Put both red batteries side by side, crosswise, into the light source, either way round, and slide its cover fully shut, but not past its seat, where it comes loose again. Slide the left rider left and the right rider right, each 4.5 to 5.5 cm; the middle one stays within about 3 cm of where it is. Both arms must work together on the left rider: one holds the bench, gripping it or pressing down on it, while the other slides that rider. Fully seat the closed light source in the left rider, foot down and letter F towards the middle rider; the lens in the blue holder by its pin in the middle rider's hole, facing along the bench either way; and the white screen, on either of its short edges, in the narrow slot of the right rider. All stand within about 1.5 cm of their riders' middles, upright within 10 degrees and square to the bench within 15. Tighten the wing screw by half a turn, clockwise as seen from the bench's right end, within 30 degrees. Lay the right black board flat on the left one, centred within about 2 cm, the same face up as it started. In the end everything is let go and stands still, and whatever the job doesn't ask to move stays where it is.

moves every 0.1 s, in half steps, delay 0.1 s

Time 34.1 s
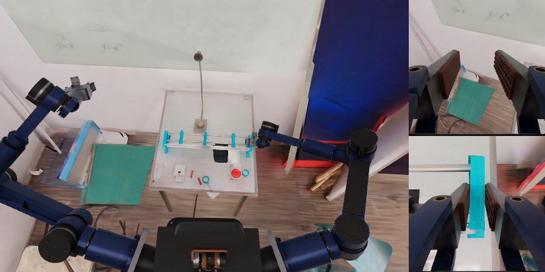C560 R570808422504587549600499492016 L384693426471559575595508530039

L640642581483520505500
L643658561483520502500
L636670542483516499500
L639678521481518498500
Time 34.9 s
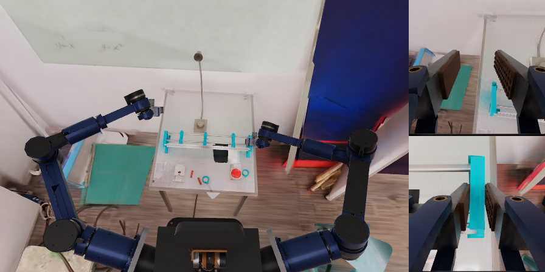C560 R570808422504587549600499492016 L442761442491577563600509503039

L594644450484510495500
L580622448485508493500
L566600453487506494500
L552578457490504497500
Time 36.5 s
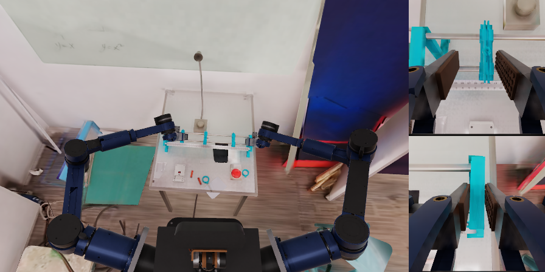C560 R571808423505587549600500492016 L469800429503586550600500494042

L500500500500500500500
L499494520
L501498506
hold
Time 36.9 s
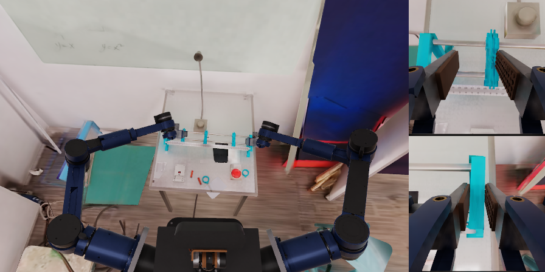C560 R571808423505587549600499492016 L468799431502585552600500495042

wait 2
L511502496497502500500
L532506489494504501500
L537506486
L519502492
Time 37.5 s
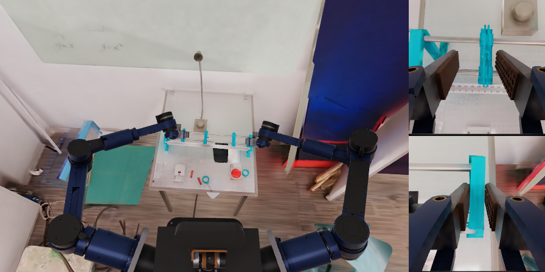C560 R571808423505587549600499492016 L471800430503587550600500494042

L505500497
hold
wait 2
L501514511
L502540530
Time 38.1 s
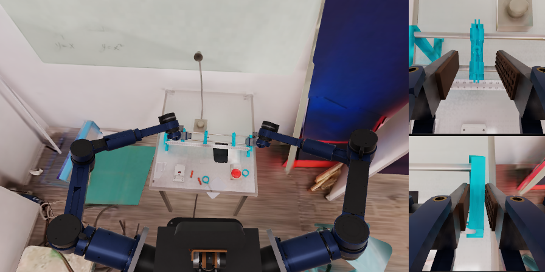C560 R571808423505587549600499492016 L474801430503587550600500494042

L501546531
L500526513
L499508502
hold
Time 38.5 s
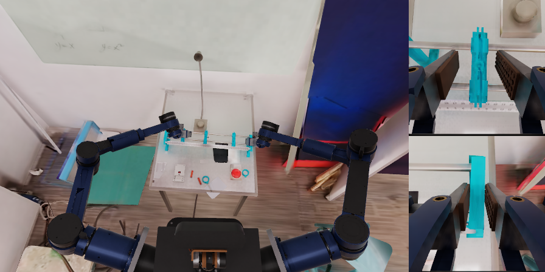C560 R571808423505587549600499492016 L473806435503586550600500495042

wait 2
L503500500499500502495
L503500500499500502495
L504500498500500500492
L500500500500500500492
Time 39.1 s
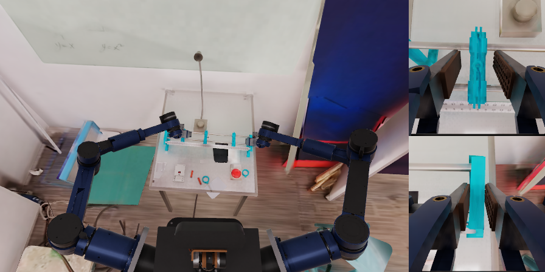C560 R571808423505587549600499492016 L474807435503587550600500494036

L500498500500500500492
L500500500500500500492
L502500501500500500492
L501500498500500500492
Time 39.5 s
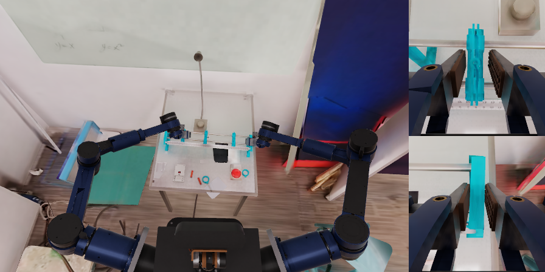C560 R571808423505587549600499492016 L474807434503587550600500494024

L500500500500500500492
L500500500500500500492
L500500500500500500495
L483500499500500500495
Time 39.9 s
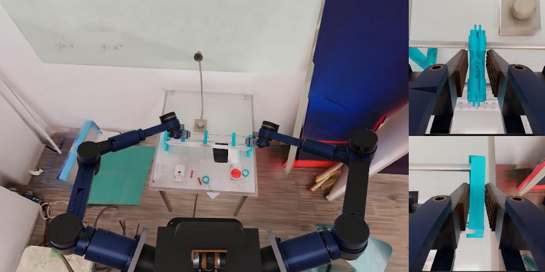C560 R571808423505587549600499492016 L474807434503587550600500493021

L440500495500500500506
L412500488
L422498489
L465498495
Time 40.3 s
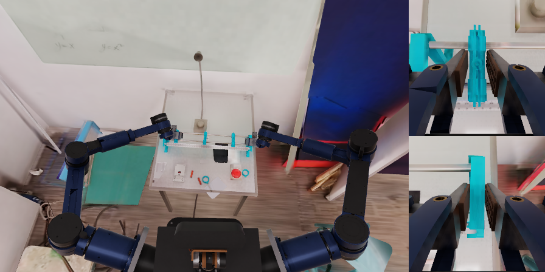C560 R570808423504587550600500492016 L462806433503587550600500494021

L490500503
hold
hold
hold
R500500500500500500525
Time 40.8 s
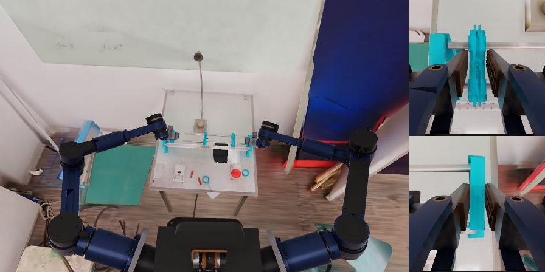C560 R570808423504587550600500492016 L459806432503587550600500495021

R500500500500500500525
R500500500500500500518
hold
hold
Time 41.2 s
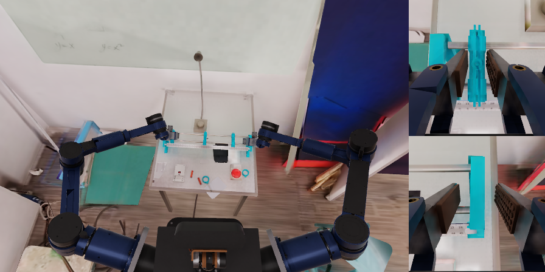C560 R570808423504587550600500492039 L459806432503587550600500495021

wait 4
R500456497
R499412494
R499440502
R500484503
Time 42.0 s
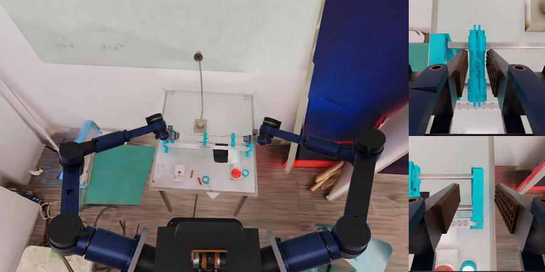C560 R570798422504587550600500493039 L459806432503587550600500495021

hold
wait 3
R474504500
R417514492
R374518481
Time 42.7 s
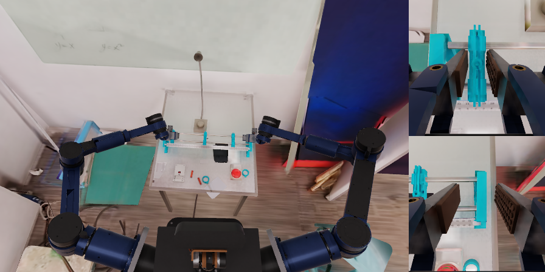C560 R566798422504587549600499492039 L459806432503587550600500495021

R392514478
R449506487
R488502496
hold
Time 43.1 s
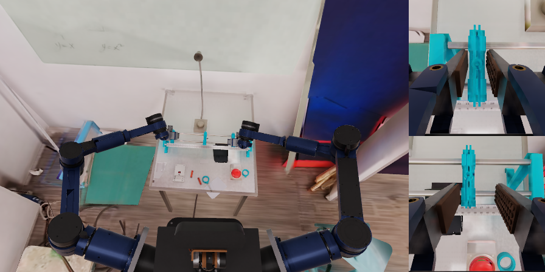C560 R548801418503587549600500494039 L459806432503587550600500495021

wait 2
R493498509
R485496516
R483494515
R488496511
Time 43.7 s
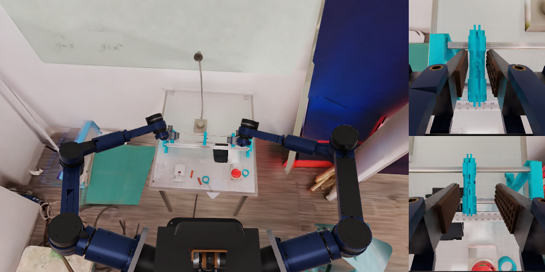C560 R548800421504587550600499493039 L459806432503587550600500495021

R495506509
R498512509
R499514507
R501514506
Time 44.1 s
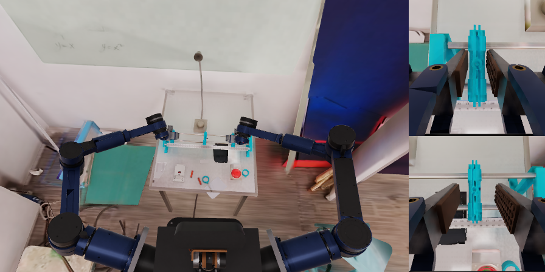C560 R546800423504587550600499493039 L459806432503587550600500495021

R501512506
R501510506
R499506504
R499506504
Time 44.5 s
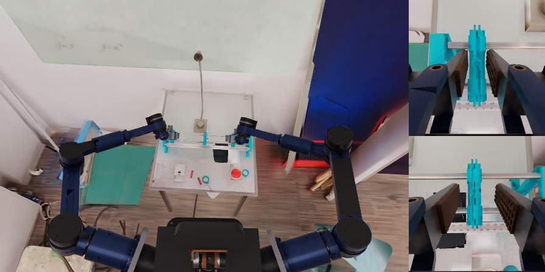C560 R546803425504587550600499493039 L459806432503587550600500495021

R500508503
R500508503
R500506503
R500506503
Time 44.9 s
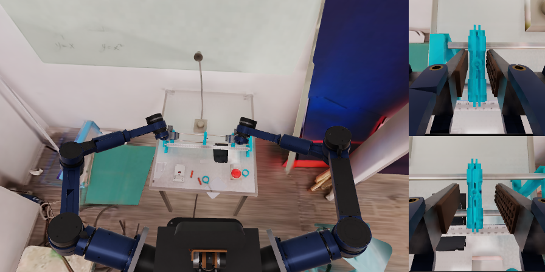C560 R546804425504587550600499493039 L459806432503587550600500495021

R500506503
R499504502
R499504502
R500504503
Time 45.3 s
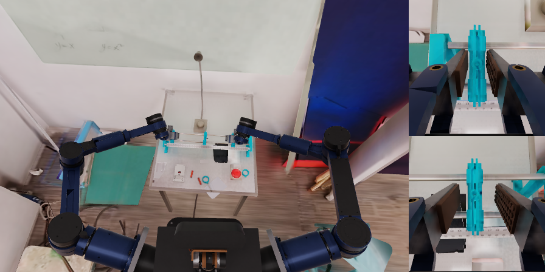C560 R546805426504587550600499493039 L459806432503587550600500495021

R500504503
R500504503
R500504500
R500504500
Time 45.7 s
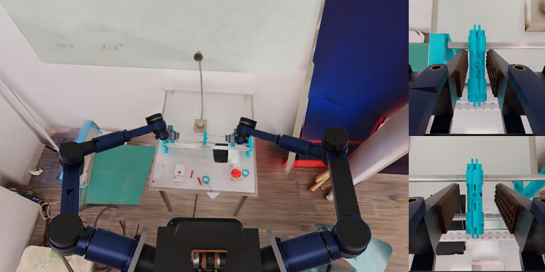C560 R546806427504587550600499493039 L459806432503587550600500495021

R500504503
R500504503
R499504502
R499504502
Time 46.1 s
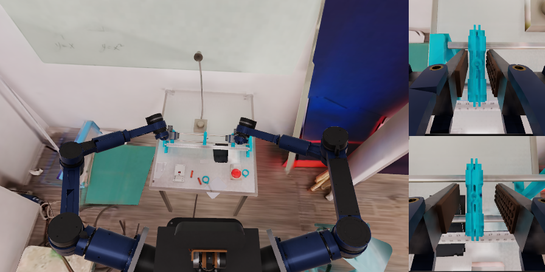C560 R547807427504587550600499493039 L459806432503587550600500495021

hold
hold
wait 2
R497500500500500500495
R497500500500500500495
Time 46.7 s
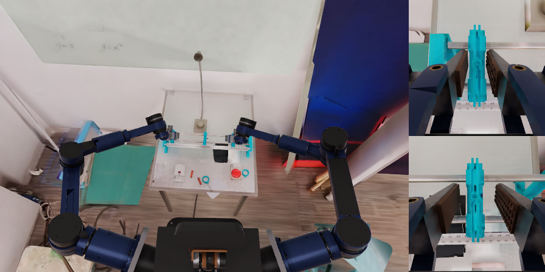C560 R546807427504587550600499493038 L459806432503587550600500495021

R497500500500500500492
R497500500500500500492
R497500500500500500492
R500500500500500500492
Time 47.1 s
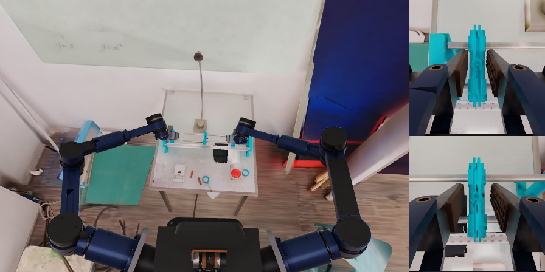C560 R546807427504587550600499493028 L459806432503587550600500495021

R500500500500500500492
R497500500500500500492
R500500500500500500492
R500500500500500500492
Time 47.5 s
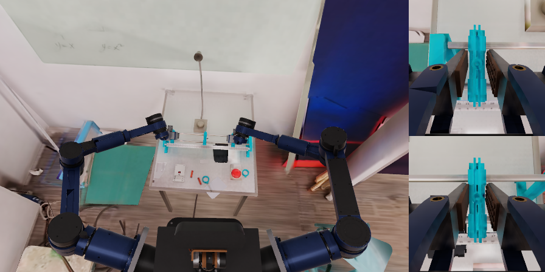C560 R546807427504587550600499493018 L459806432503587550600500495021

R500500500500500500495
R527500498500500500495
R578500496500500500506
R587500493
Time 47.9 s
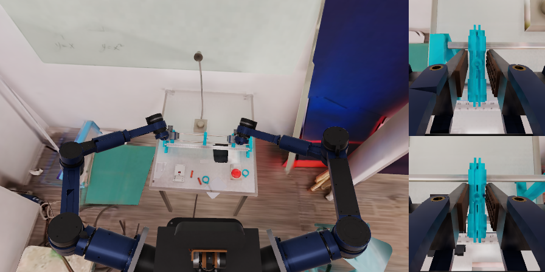C560 R549807427503587550600500493018 L459806432503587550600500494021

R551498500
R512500502
R500500500
hold
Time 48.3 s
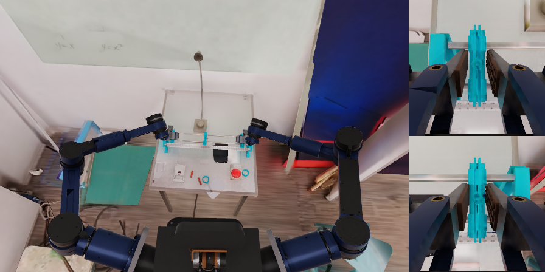C560 R558808426504587550600500493018 L459806432503587550600500494021

hold
R500500500500500500540
R500500500500500500540
R500500500500500500540
R500500500500500500529
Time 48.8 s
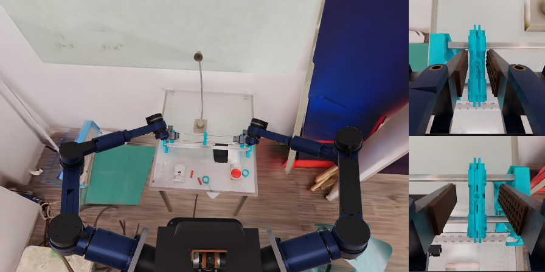C560 R558808426504587550600500493052 L459806432503587550600500494021

R500500500500500500517
R500500500500500500508
hold
hold
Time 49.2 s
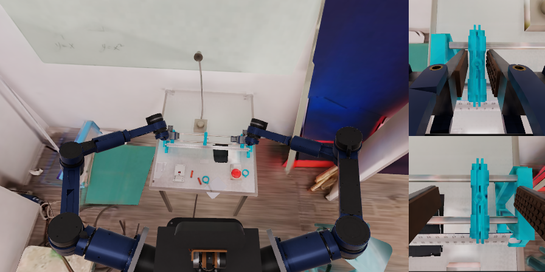C560 R558808426504587550600500493074 L459806432503587550600500494021

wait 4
R500456497
R499412494
R500440503
R500482503
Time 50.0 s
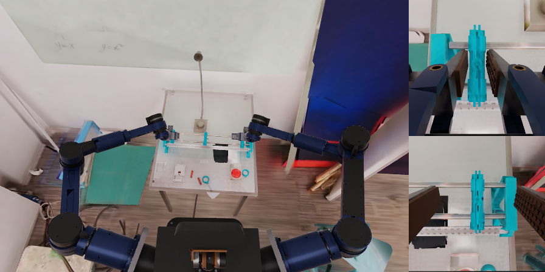C560 R558798426504587550600499493074 L459806432503587550600500494021

hold
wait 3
R500476500
R500452500
R499468502499470482500
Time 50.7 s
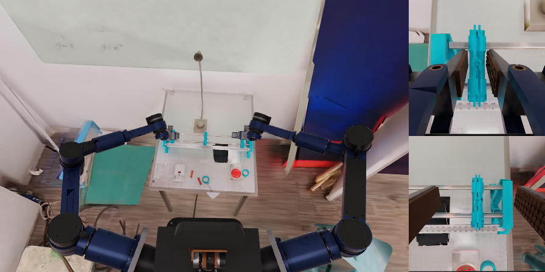C560 R558794425504587549600499493074 L459806432503587550600500494021

R500492503497440465500
R499500502497434462500
R500500500497434462500
R500500500497434462500
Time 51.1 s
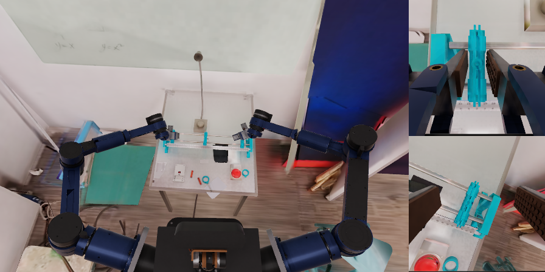C560 R558790426504586550590475536074 L459806432503587550600500494021

R500500500497432462500
R500500500498464480500
hold
hold
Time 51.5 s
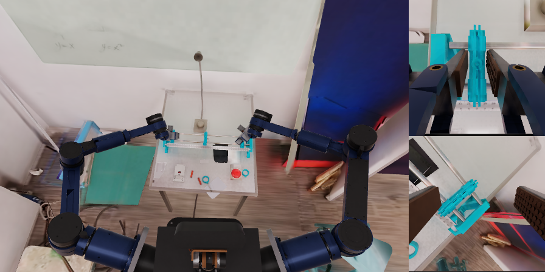C560 R558790426504586550565459565074 L459806432503587550600500494021

hold
R491502498500496500500
R474510497496488499500
R451522494493480499500
R428530491492472501500
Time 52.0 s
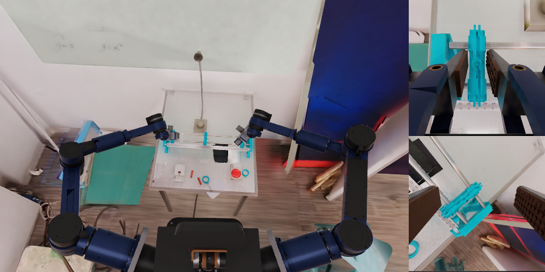C560 R555792425502587549560460569074 L459806432503587550600500494021

R412534486490464500500
R400534484492460501500
R390534481493458502500
R391532482495460503500
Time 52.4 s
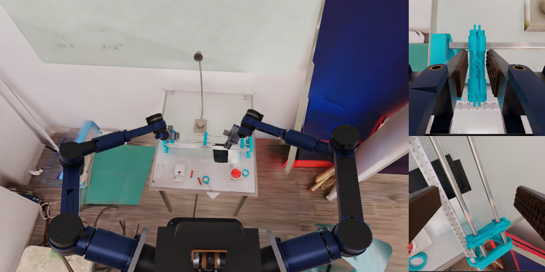C560 R535799423489590541538466586074 L459806432503587550600500494021

R397526482498462506500
R407520485501466506500
R423516487502472504500
R442510489502478504500
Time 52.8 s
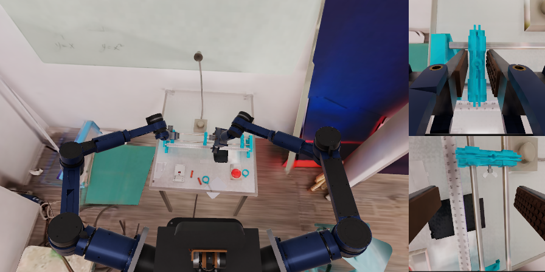C560 R514804420475590535513467593074 L459806432503587550600500494021

R465506493500488503500
R487502497
hold
hold
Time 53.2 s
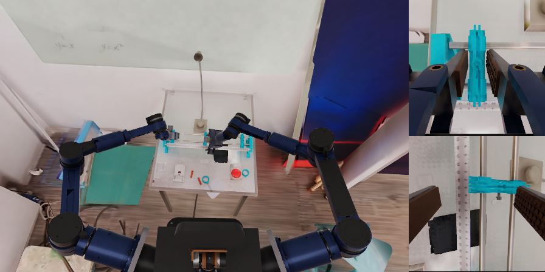C560 R508805419471590533507467594074 L459806432503587550600500494021

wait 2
R504510501
R513528503
R516530502
R510516500
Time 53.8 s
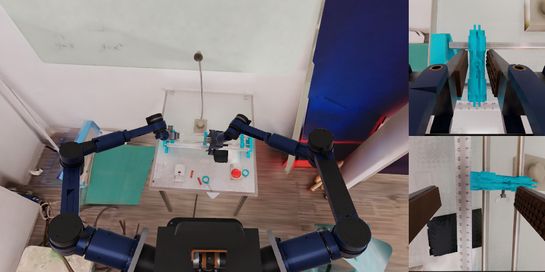C560 R509808419470590533507467594074 L459806432503587550600500494021

R504504501
hold
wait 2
R505506504
R508514509
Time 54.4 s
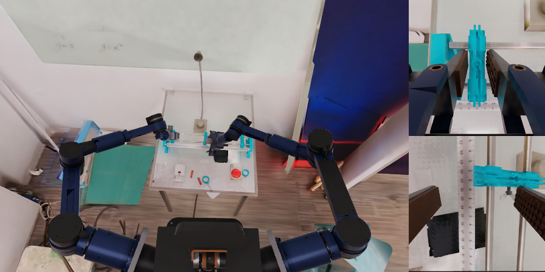C560 R509810419470590533506468594074 L459806432503587550600500494021

R507516508
R502514504
R500514503
R500514503
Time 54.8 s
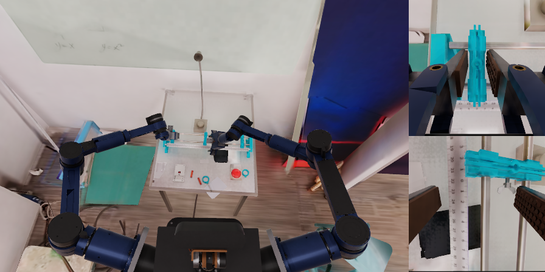C560 R511813421471590533507467594074 L459806432503587550600500494021

R499510502
R500508500
R500506500
hold
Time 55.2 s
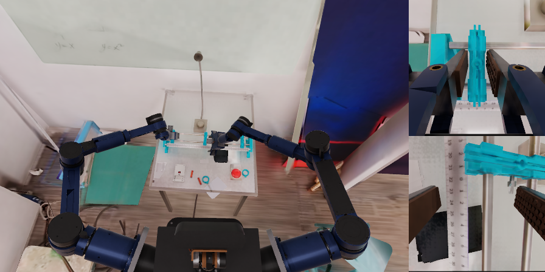C560 R511815421471590533507467594074 L459806432503587550600500494021

R500494497
R501486498
R501480498
R499478494
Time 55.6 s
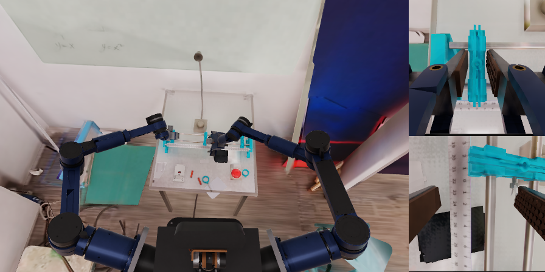C560 R511814421470590533506467594074 L459806432503587550600500494021

R499478494
R498478493
R500488497
R502496501
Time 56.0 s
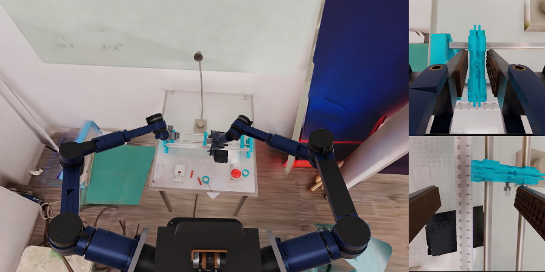C560 R510810419470590533507468594074 L459806432503587550600500494021

hold
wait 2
R497502488
R496506476
R497506482
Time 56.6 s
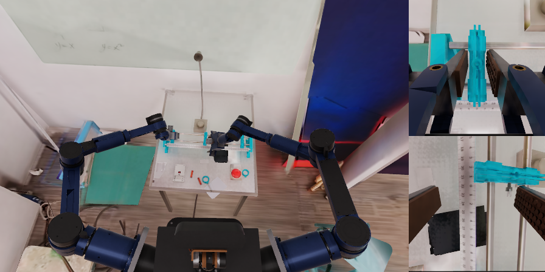C560 R510809417470590533507468594074 L459806432503587550600500494021

R499508489
R500512487
R501514493
R500514500
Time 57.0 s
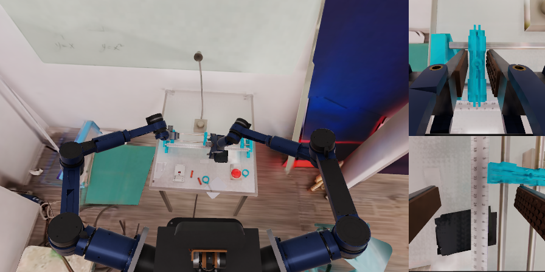C560 R510811415470590533507467594074 L459806432503587550600500494021

R500508503
R500504503
R499500504
R499496507
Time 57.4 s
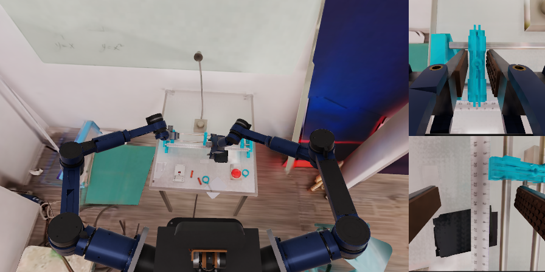C560 R510812415470590533507467594075 L459806432503587550600500494021

R503494510
R503496510
R501498511
R501498511
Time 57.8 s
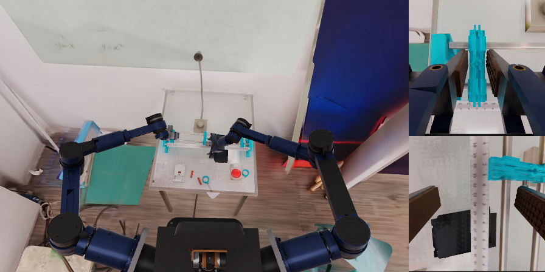C560 R510812416470590533506468594075 L459806433502587550600500495021

R501498511
R500500513
R498504512
R501506511
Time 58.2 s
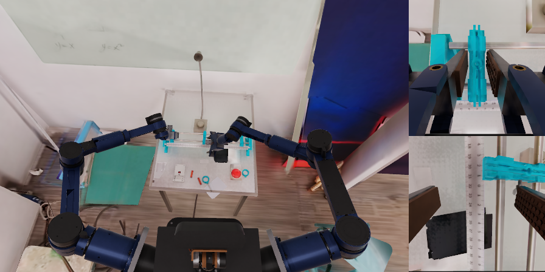C560 R510812419470590533506468594075 L458806433502586550600500495021

R502506507
R501506506
R499504502
hold
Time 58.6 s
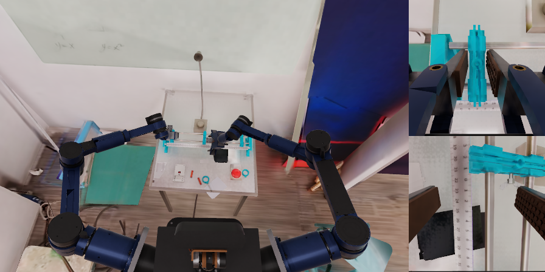C560 R511813421471590533507467594075 L458806433502586550600500495021

R500490497
R499480494
R499464492
R500454490
